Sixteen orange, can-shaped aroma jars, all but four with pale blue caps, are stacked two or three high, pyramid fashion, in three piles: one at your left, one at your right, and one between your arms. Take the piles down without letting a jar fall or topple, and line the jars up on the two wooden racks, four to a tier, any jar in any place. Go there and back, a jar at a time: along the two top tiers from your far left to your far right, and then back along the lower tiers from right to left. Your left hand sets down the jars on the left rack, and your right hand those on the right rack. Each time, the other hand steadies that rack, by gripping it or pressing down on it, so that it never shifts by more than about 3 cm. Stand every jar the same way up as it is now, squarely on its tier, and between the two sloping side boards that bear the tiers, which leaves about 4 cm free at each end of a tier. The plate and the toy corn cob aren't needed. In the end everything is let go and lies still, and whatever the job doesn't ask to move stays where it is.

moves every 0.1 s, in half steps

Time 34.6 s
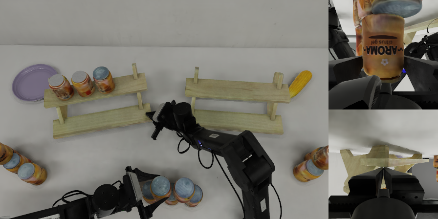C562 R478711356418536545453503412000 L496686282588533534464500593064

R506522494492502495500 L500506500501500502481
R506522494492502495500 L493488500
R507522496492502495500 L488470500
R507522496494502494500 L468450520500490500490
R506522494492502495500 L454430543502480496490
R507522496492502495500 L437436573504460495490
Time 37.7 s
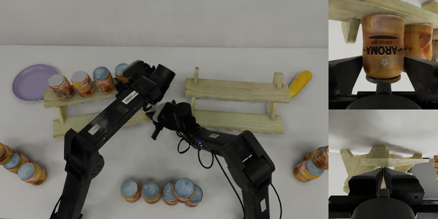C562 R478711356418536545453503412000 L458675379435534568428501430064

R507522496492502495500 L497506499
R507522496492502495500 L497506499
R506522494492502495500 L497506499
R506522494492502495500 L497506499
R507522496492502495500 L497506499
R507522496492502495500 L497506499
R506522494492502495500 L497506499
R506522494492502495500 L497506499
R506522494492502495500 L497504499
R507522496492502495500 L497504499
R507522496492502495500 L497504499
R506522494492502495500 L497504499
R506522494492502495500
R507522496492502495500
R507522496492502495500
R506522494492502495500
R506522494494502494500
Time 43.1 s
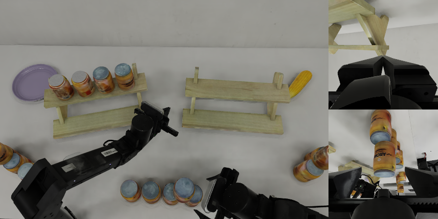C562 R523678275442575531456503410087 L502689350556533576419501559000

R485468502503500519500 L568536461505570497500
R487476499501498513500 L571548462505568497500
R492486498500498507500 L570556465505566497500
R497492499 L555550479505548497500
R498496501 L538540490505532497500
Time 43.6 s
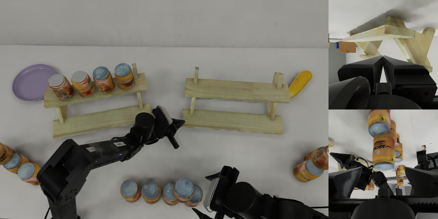C562 R521674276437571532455501410087 L514702344583533546450502587000

L521518496505516497500
L510502496505508497500
L506492498505506497500
L505494497
L504496495
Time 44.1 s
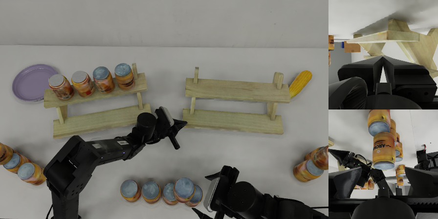C562 R521674276437571532456501410087 L517705344585531542455501589000

L502498496
hold
hold
hold
hold
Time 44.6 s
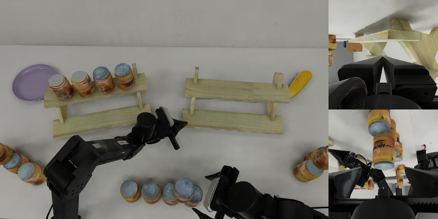C562 R521674276437571532456501410087 L517705344586530541457501590000

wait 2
R489514505 L501510513
R476528511 L502518525
R463542516 L501524528
R456548521 L502520525
R461542520 L503518512
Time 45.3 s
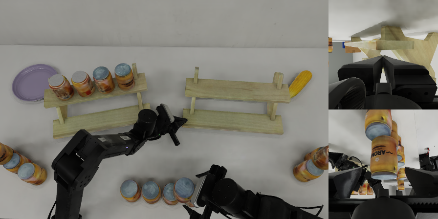C562 R515684279438572531455501410087 L517709349586530541457501590000

R466532517 L502520503
R474520512 L502520499
R481514507 L501520497
R489506505501500502460 L498524497
R495502503501500502460 L498530497
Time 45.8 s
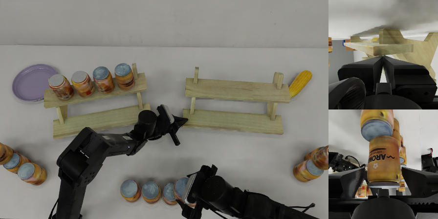C562 R510688281437571532456501410073 L518710350587527541457499591000

R498500501500500500471 L495530496493498504500
R500502500500500500480 L494530494492498505500
R500502500500500500480 L494530494490498506500
R500502500500500500480 L494530494490498506500
R506482501 L494532494491498508500
R512464500 L494532494491498508500
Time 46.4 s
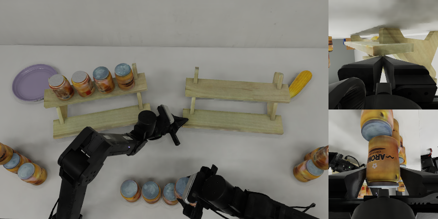C562 R511687281438572531456500410065 L518710350588525541458499591000

R521446525501506502490 L494528494490498506500
R526436552502510503490 L492528495492498505500
R532444591504520502490 L492528495493498507500
R536456612503524501490 L494526494493498507500
R536464627503530501490 L495526496493498507500
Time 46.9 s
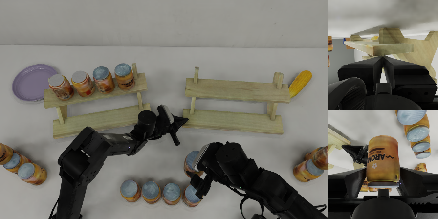C562 R519676301445573541440501420065 L518710350588525541458499591000

R532466629502532503490 L493526497493498507500
R532466632503536505490 L494526494493498507500
R531462634506538506490 L494526494493498507500
R532462636505540504490 L493526497493498507500
R534464639505544504490 L493526497493498507500
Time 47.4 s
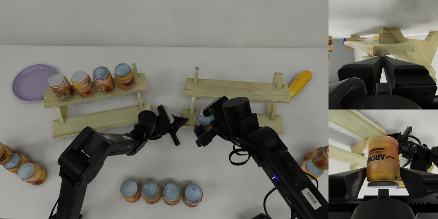C562 R528671333462574556418501443065 L518710350588525541458499591000

R533470640505544504490 L492526495493498507500
R533474640507542503490 L492526495493498507500
R526484633507536503490 L492526495493498507500
R520494625505530504490 L494526494493498507500
R513506606504522502490 L494526494493498507500
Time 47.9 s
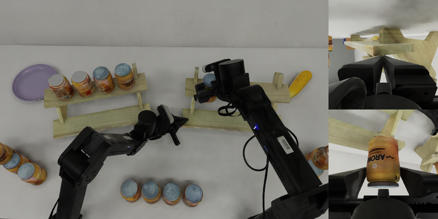C562 R535670364479573565405501468065 L518710350588525541458499591000

R509516589504516502490 L492526495493498507500
R503524560504508502490 L492526495493498507500
R500528540507504503490 L492526495493498507500
R498520523507502503490 L494526494493498507500
R498512515507500503490 L494526494493498507500
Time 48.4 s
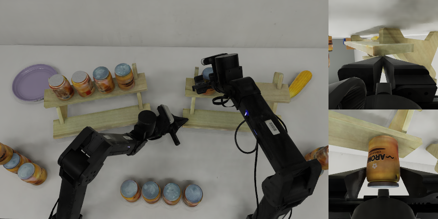C562 R536677375482572567404501473065 L518710350588525541458499591000

R498506508 L492526495493498507500
R499504503 L493524497493498507500
R500504500 L495524496493498507500
R500504500 L494524494494498506500
R500504500 L492524495494498506500
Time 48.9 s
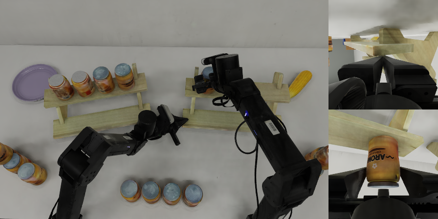C562 R536677375481571568404501473065 L518710350588526541458499591000

R500504500 L495524496494498506500
R500504500 L495524496494500506500
L495524496494498506500
L494524494494498506500
L493524497494498506500
L495524496494500506500
L494524494493500507500
